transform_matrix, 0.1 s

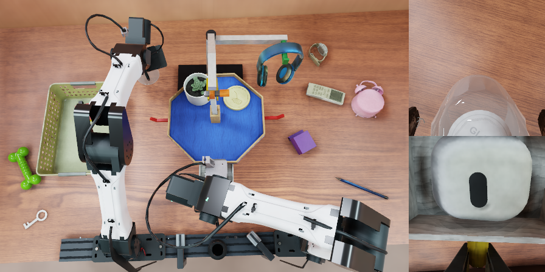R 126 7 99, 18 -6 -98, -2 -100 6, 14. L 562 226 71, 48 13 -87, 28 -96 1, 93. Camera 33 31 895, 32 0 -95, -2 -100 -1
right matrix: 0.984 -0.023 0.176 0.126 -0.012 -0.998 -0.060 0.007 0.177 0.057 -0.983 0.099; gripper: 0.014
left matrix: 0.832 0.285 0.476 0.562 0.251 -0.959 0.134 0.226 0.495 0.008 -0.869 0.071; gripper: 0.093

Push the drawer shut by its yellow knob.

right matrix: 0.983 -0.023 0.180 0.155 -0.014 -0.998 -0.056 0.008 0.181 0.053 -0.982 0.100; gripper: 0.000
